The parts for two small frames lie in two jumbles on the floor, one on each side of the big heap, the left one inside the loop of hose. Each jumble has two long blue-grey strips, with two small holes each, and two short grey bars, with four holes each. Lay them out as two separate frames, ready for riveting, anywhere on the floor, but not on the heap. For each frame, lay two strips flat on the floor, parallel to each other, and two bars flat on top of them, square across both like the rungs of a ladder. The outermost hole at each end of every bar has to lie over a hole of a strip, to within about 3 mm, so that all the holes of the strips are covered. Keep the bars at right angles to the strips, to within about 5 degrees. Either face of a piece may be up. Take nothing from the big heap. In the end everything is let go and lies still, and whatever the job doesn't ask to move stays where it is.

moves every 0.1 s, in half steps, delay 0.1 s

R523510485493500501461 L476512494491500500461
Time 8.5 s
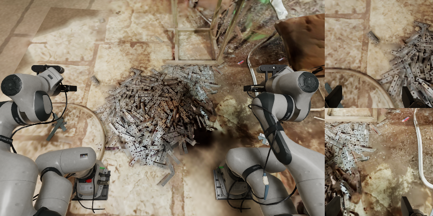C563 R611708378499588548600501500089e599660228 L372704379498586551600503499089e395659229

R549522471485500499461 L451526486482500500461
R564526463480500499464 L434530484478500500463
R538512479488500501474 L461514493487502500473
R535514480488500501484 L466516491489502499482
R547522470487500500494 L455526486485500499491
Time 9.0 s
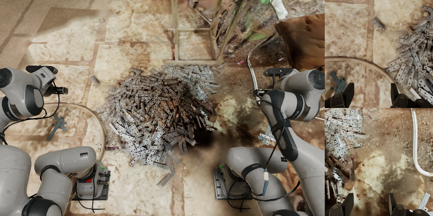C563 R621713372499593538600501500053e598658229 L362709376499592539600502498055e395654234

R563530465483500498500 L438536484480500499500
R540516480489500499500 L460520495488502501500
R535518480489500499500 L465520493488502501500
R546524472487500500500 L456528484487500500500
R561532464484500501500 L440538485482500500500
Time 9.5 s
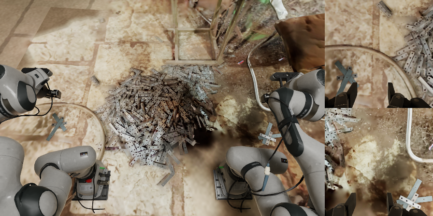C563 R632719365500596526600500500050e597655232 L351716373499596527600502498050e393648242

R537518481491500500500 L463520494489500499500
R532518481491500500500 L468520492491500500500
R543528473489500499500 L458530485488502501500
R560538466487500500500 L441544483484502501500
R539520482493500501500 L463526497491500500500
